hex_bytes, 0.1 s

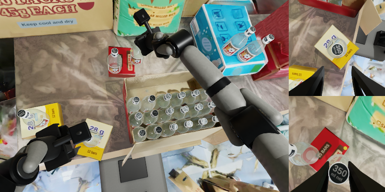R 80 590 400, -40 78 48, 76 -1 65, 28. L -117 547 7, 38 91 17, 42 0 -91, 40. Camera 822, 16 95 27, 99 -17 0

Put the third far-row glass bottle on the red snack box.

7CA7E484A8208017FBFFF8008008008008008008B0
